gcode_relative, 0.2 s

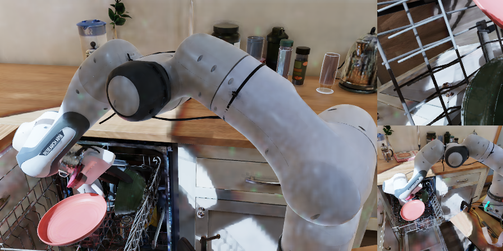R 466 329 -144, -3 -82 -57, 52 47 -71, 31. Camera -340 290 459, 87 -17 -46, -19 -98 0

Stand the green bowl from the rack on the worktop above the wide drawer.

G91 G1 X-0.5 Y-0.6 Z0.7 A0.0 B0.4 C0.0 S0.0
